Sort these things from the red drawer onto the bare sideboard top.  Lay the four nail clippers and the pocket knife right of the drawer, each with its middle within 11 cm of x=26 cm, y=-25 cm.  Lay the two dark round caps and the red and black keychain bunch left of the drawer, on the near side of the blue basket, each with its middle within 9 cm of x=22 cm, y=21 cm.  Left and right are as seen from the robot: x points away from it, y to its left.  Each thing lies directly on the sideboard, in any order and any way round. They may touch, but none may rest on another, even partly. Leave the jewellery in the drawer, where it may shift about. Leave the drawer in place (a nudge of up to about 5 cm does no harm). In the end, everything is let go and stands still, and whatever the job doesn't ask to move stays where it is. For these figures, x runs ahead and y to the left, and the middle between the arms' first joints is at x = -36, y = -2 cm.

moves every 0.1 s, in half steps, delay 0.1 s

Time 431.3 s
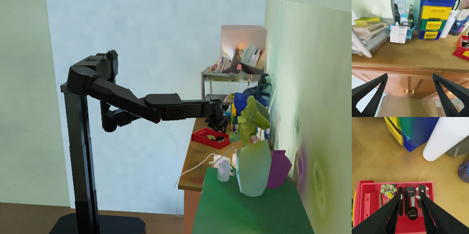C520 R556678677535587535574497432041e471622627 L513682753593535492492498400099e398695774

hold
R499512502
R499522504
R496530505
R493534502
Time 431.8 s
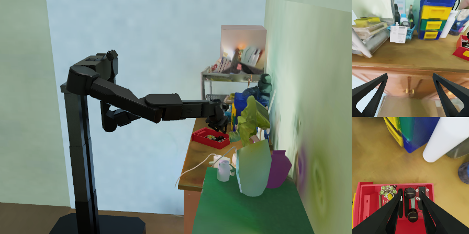C520 R557679678536586536573497432041e472622627 L513682753593535492492498400099e398695774

R492530500498498501500
R492524498
R495524496
R495528496
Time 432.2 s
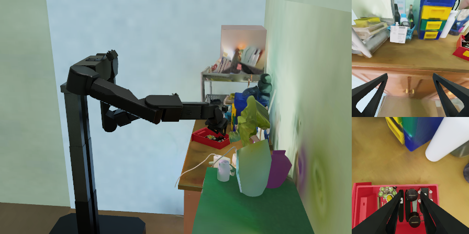C520 R556682679536586536574497433041e472623628 L513682753593535492492498400099e398695774

R495530496
R494524498
R494518498
R494514498
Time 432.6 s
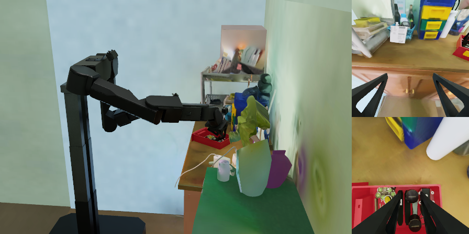C520 R556684679536586536574497433041e472624629 L513682753593535492492498400099e398695774

R494514498
R494514498
R494512498
R496510499
R498504499
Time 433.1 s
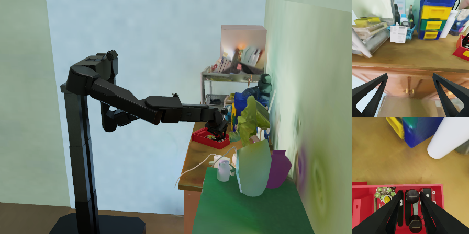C520 R556686679535586536574497433041e472625629 L513682753593535492492498400099e398695774

hold
hold
R501502498500500500477
R503502497500500500477
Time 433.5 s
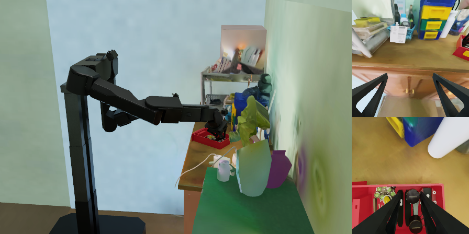C520 R556686679535587536574497433036e472625629 L513682753593535492492498400099e398695774

R504502495500500500488
R504500495500502500492
R504496495500502500492
R501492496500500500492
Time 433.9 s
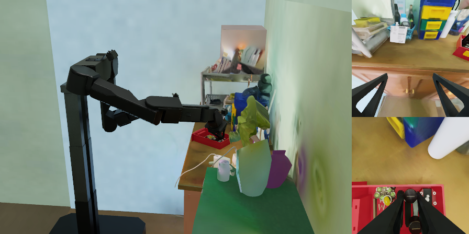C520 R556686679536586537574497433027e472625629 L513682753593535492492498400099e398695774

R499472496
R500452494
R501432496
R504418495
R508428500504500495490
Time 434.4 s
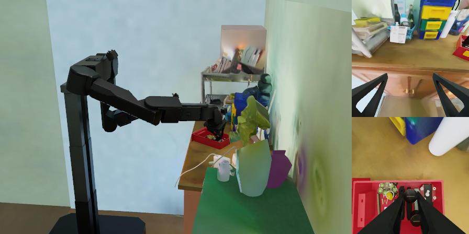C520 R554684678533588534574498433027e471624627 L513682753593535492492498400099e398695774

R509450505504498493490
R505472506
R503478503
R504478501
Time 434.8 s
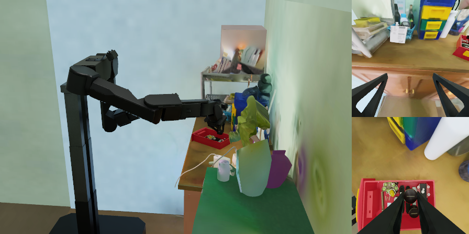C520 R555678677534587534574497433027e471622625 L513682753593535492492498400099e398695774

R504478501
R506480500
R506484500
R504490501
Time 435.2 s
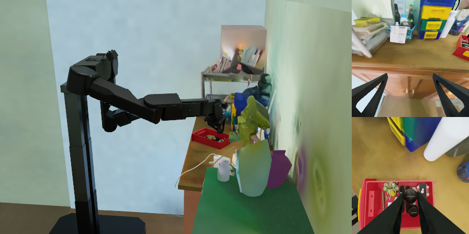C520 R555676677535587535574497433027e471622625 L513682753593535492492498400099e398695774

hold
hold
hold
R491498529
R483500557500502500490
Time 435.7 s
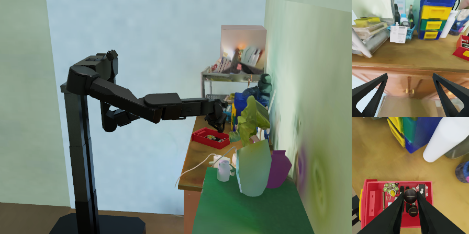C520 R555675678535587535574497433027e471621625 L513682753593535492492498400099e398695774

R471502581502498499490
R468508593504494499490
R462520597501492502490
R464524592501496502490
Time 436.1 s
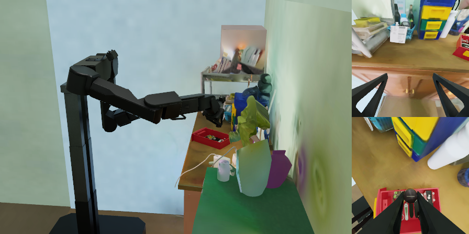C520 R553672689539585535572496430027e471622627 L513682753593535492492498400099e398695774

R465520590
R464522585
R466520586500496500490e502538542
R465518588e501538546
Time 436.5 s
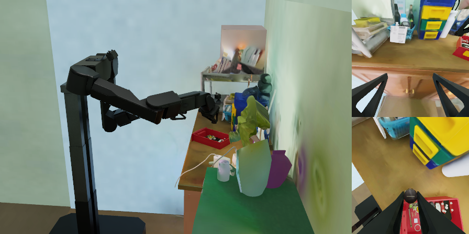C520 R549672703540584536571496430027e472626633 L513682753593535492492498400099e398695774

R462520591505496504490
R466516584502498501490
R469516583
R464520585
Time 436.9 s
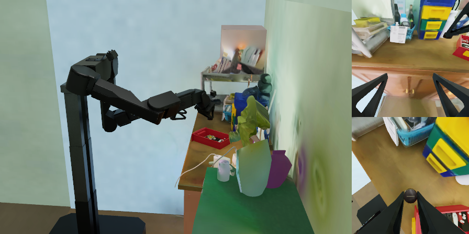C520 R546672716541583537570497429027e473629640 L513682753593535492492498400099e398695774

R464520585500496500490
R465522581
R466524580500498500490
R469524576
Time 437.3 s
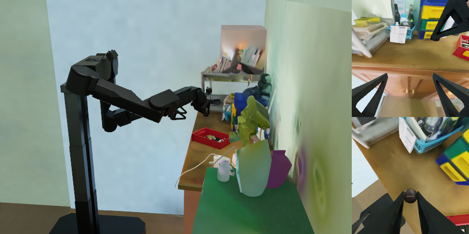C520 R541672732542582538570497429027e474631651 L513682753593535492492498400099e398695774

R472544567
R479560548498500501490
R487564523497504503490
R492562506497504503490
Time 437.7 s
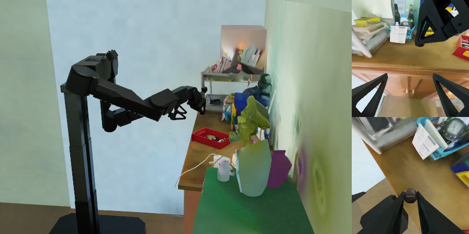C520 R537675744542581541571498430027e474633659 L513682753593535492492498400099e398695774

R496554501
R494552500
R491550502
R493544504
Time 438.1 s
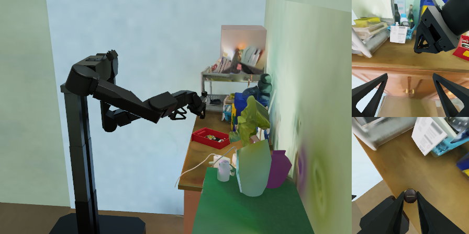C520 R537681744543581540570498429027e473636660 L513682753593535492492498400099e398695774

R493540504
R493540504
R491540502
R491540502
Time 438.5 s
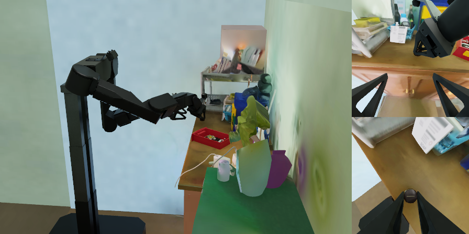C520 R537684744543581540570498429027e472637661 L513682753593535492492498400099e398695774

R491534502
R491528502
R490524505e499500510
R490524505e499500510
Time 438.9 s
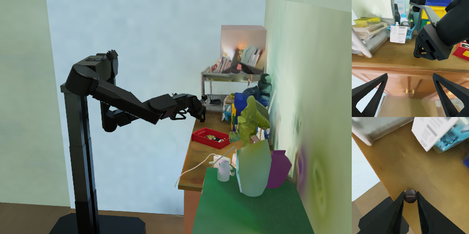C520 R537686744543581540570498429027e472638661 L513682753593535492492498400099e398695774

R493520502
R498514501
R499510502
R497508503
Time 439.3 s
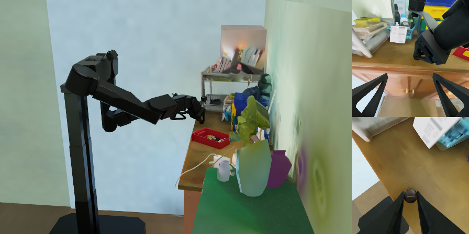C520 R536688744543582539570497429027e472638662 L513682753593535492492498400099e398695774

R498506501
R498506501
R498506499
R498504499
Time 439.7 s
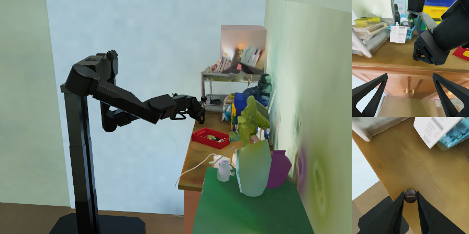C520 R536689745542582539570497429027e472638662 L513682753593535492492498400099e398695774

hold
hold
R498502499500500500516
R498502499500500500516
R499500502500500500512
